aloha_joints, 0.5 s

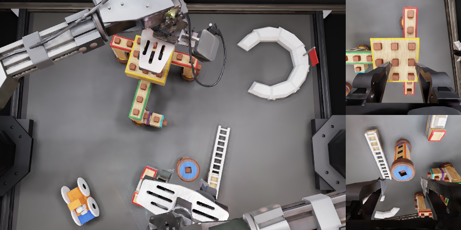R joints 15 27 -24 -13 96 -53, -52 -28 181, 23 -9 -97, 36 93 0, 55. L joints 26 33 -30 6 92 39, 235 42 151, 5 12 -99, 96 -27 1, 45. Camera 3 0 712, 14 0 -99, 0 -100 0
[0.447, 0.584, -0.528, 0.098, 1.606, 0.679, 0.81, 0.257, 0.478, -0.421, -0.228, 1.680, -0.932, 0.98]

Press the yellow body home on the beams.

[0.451, 0.596, -0.552, 0.087, 1.631, 0.685, 0.00, 0.257, 0.477, -0.421, -0.228, 1.680, -0.932, 1.00]
